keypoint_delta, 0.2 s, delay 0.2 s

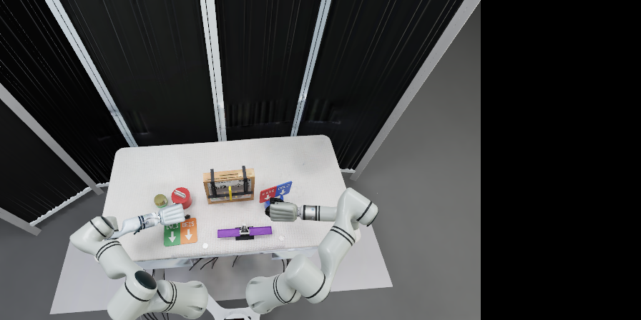R 127 1069 478, -15 83 54, -96 0 -27, 24, tips -16 97 109, -32 119 133, -29 87 77, -41 86 60, -60 81 54. L -306 1198 478, -2 99 10, 99 0 15, 74, tips 22 80 127, 43 141 142, 36 84 80, 49 85 63, 64 81 53. Camera 1233, -1 83 55, 100 1 0

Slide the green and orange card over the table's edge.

R500500500505500502496500499i500500500l500500500 L503501501495499502503499506t500501500i500501500l500500500
